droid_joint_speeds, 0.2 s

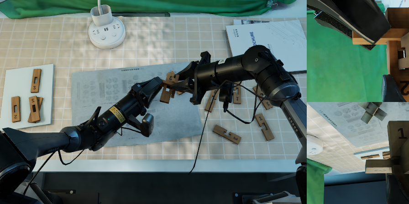R joints 16 90 -68 51 59 98, 304 -61 213, 14 72 -68, -97 24 6, 24. L joints -46 95 -31 3 -56 90, 308 -4 186, 69 -72 -6, -5 3 -100, 24. Camera -21 -4 855, 38 1 -92, 2 -100 0

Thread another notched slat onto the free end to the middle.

[0.08, 0.05, -0.06, -0.01, -0.05, 0.06, 1.00, 0.00, 0.00, 0.00, 0.00, 0.00, 0.00, 1.00]
